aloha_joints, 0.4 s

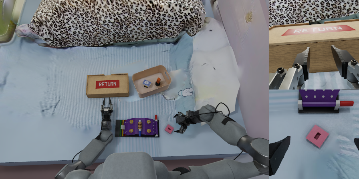R joints 56 14 -124 101 37 0 -46, 342 -296 137, 2 46 -89, 100 -5 0, 100. L joints 57 -63 16 -77 -27 -25 -34, 577 184 81, 100 1 -9, 1 -100 0, 34. Camera 55 -22 1418, 40 -1 -91, -3 -100 -1
[0.988, -1.106, 0.274, -1.336, -0.466, -0.436, -0.597, 0.34, 0.981, 0.251, -2.169, 1.766, 0.652, 0.001, -0.808, 0.99]

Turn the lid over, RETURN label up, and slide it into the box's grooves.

[1.092, -0.968, 0.224, -1.718, -0.567, -0.119, -0.688, 0.60, 0.981, 0.251, -2.169, 1.766, 0.652, 0.001, -0.808, 0.99]
